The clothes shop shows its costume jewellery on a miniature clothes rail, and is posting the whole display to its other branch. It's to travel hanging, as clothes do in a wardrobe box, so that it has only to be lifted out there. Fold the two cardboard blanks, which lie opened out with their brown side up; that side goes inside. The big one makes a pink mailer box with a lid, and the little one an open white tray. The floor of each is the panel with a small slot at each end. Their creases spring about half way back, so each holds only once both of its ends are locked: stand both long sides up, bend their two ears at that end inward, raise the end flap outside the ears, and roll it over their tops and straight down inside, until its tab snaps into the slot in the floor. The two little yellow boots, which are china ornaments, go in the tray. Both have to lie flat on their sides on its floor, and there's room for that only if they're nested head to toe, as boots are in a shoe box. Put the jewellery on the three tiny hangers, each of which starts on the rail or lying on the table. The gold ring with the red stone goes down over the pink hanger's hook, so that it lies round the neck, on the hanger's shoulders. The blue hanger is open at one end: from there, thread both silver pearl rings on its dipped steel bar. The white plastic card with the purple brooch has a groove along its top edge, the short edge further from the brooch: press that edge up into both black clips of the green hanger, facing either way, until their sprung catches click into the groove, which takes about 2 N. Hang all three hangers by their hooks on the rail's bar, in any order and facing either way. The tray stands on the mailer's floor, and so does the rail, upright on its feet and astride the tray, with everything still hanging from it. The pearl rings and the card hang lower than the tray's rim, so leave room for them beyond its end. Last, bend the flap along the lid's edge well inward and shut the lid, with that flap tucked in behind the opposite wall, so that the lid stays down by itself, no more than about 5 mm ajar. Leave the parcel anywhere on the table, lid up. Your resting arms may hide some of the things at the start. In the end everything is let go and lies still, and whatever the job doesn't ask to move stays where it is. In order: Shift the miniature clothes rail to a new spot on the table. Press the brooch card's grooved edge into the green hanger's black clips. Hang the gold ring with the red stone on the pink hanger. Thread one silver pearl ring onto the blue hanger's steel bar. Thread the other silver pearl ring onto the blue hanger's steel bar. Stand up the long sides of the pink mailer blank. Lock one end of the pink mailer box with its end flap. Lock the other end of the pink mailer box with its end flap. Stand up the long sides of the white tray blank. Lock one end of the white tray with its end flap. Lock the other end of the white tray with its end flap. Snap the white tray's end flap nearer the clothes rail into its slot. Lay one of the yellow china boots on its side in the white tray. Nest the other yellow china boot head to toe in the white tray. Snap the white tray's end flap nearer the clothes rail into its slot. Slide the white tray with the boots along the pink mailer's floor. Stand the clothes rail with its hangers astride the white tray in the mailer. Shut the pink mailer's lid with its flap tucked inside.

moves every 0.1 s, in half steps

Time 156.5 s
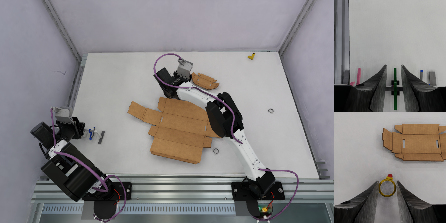C560 R517728421543546577587499451026 L396720362513540591599496488021

L495406501518508506500
L488408488519510507500
L488416477519510507500
L493420477520512505500
